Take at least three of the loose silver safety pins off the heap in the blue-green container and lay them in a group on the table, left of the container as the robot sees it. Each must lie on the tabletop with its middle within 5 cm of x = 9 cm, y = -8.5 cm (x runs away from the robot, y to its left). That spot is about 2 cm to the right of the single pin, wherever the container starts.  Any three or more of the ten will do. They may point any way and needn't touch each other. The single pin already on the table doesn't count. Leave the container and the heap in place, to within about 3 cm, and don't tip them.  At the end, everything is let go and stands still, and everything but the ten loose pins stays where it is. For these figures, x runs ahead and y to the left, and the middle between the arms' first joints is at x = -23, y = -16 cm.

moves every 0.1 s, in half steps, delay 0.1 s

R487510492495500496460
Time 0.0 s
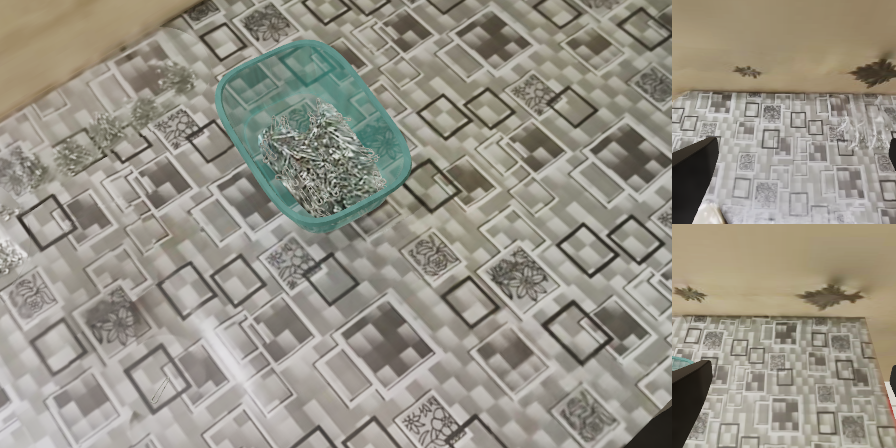C563 R539565359452564560578500562087 L421563259450563559577499564087

R477518485490502493460
R451536466479504485471
R433552455470506479493
R415564443465504476508
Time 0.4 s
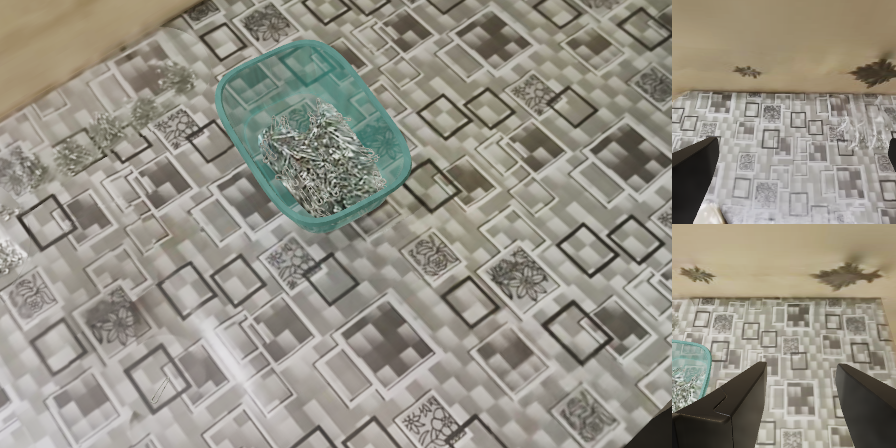C563 R530572353460576551579501561045 L421563259450563559577499564086

R409572442464506474500
R408576441464506474500
R410576439464504474500
R414580441464504474500
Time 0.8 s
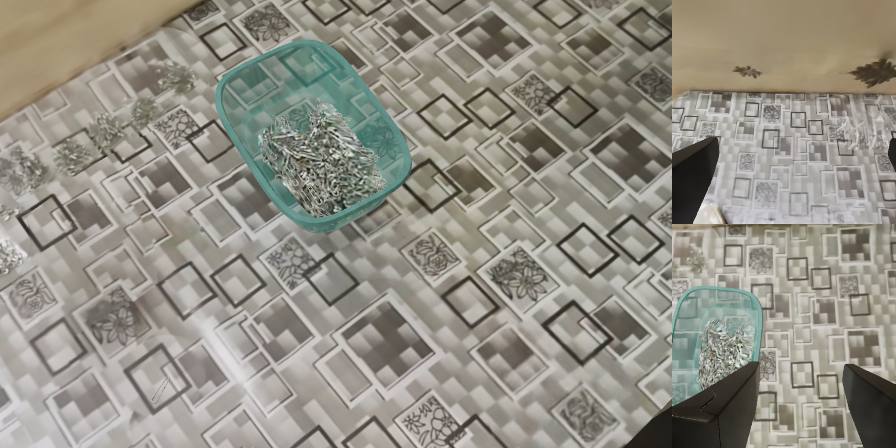C563 R512587341478593531582500558040 L421563259450563559577499564086

R414584441464506474500
R422584450466506477500
R433584455470504479500
R452574468477504485500
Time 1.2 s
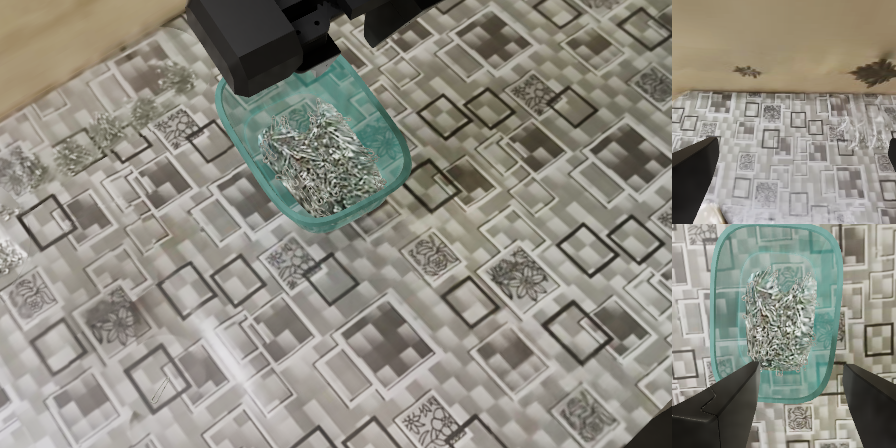C563 R497605330495600508584500555040 L421563259450563559577499564086

R466566477481504487500
R483544490487502492500
R492526496492500496500
R497510500
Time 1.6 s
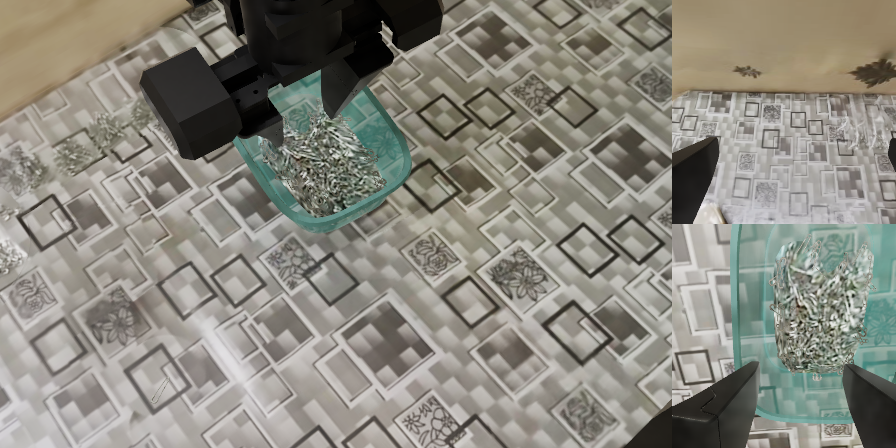C563 R493615327503600499585498553040 L421563259450563559576499564086

hold
hold
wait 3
R497508507
R499518513500502503500
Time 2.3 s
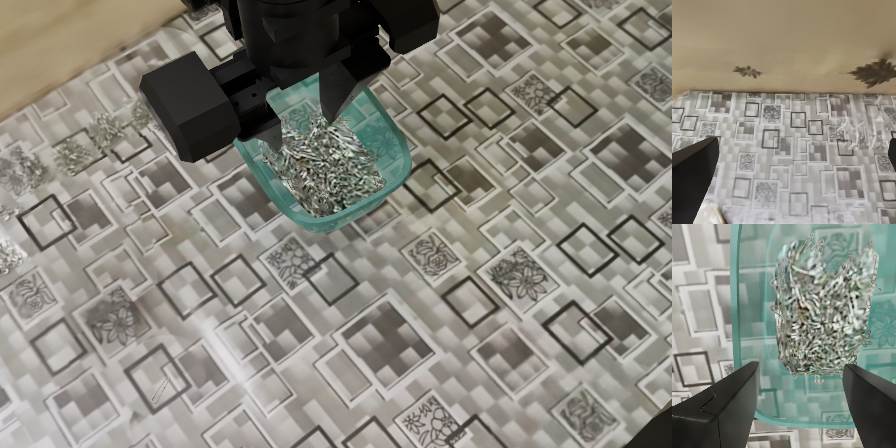C563 R492616327502600498585499553040 L421563259450563559576499564086

R500538510498504504500
R501552504498502504500
R501552502
R500546500
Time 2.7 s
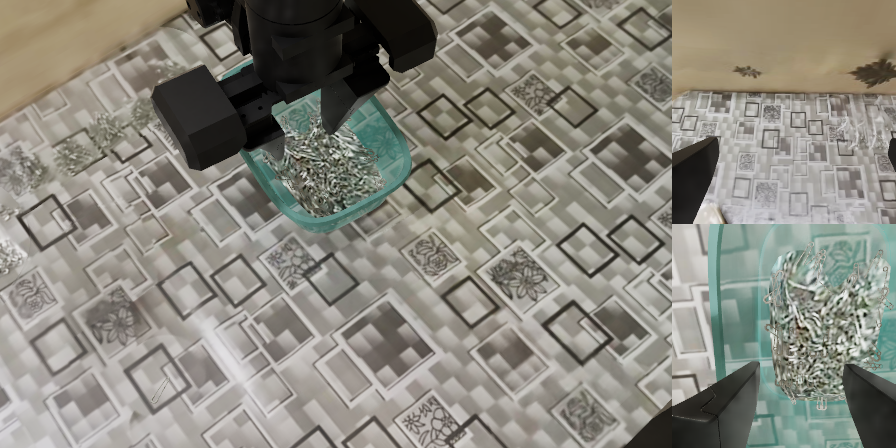C563 R492625329500600497585502552040 L421563259450563559576499564086

R500530500
R503520500
R503510500
R501504502
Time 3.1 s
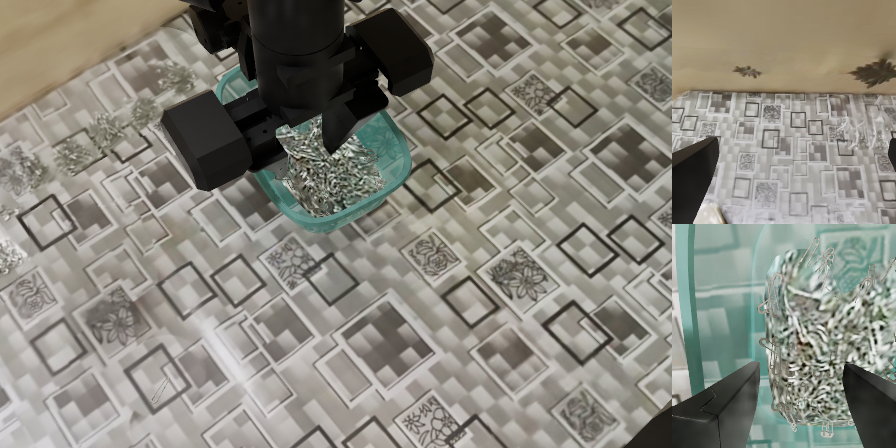C563 R493629329500600497585502552040 L421563259450563559576499564086

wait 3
R500504500
R500508503
R501508502
R500506500
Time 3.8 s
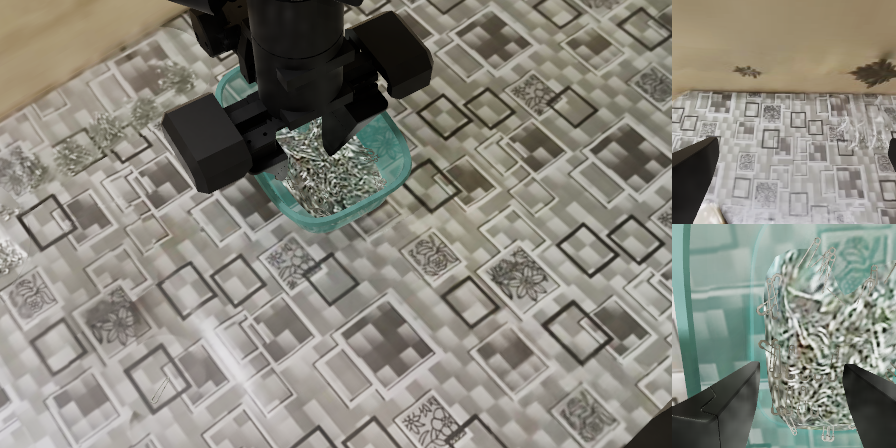C563 R493630329500600497585502552040 L421563259450563559576499564086

hold
R500504500
R498504501
hold
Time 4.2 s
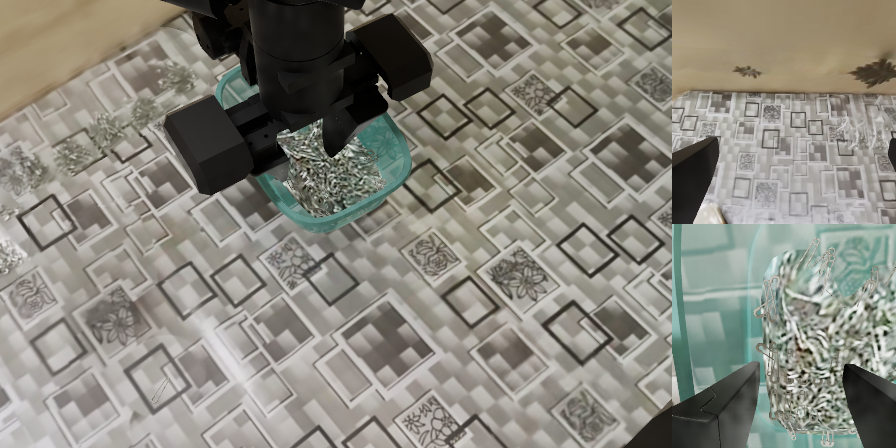C563 R493631329500600497585502552040 L421563259450563559576499564086

R499504498
hold
R499504498
R500504500
